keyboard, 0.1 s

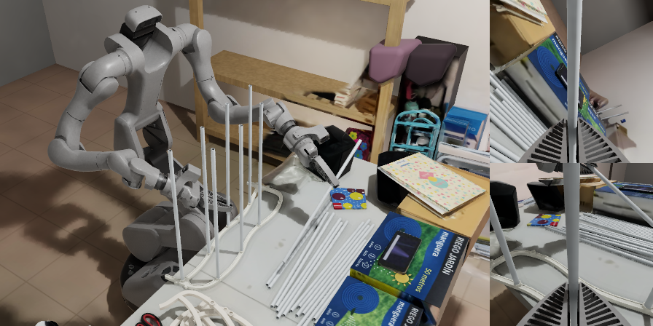R -58 1147 1412, 87 48 7, 9 -1 -100, 10. L 294 1029 1389, 54 33 -77, -17 -86 -49, 11. Base. Camera 1246, 0 56 83, 100 0 0

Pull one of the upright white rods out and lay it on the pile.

R> x10 L> d1 f11 s3 k1 q1 j4 x11
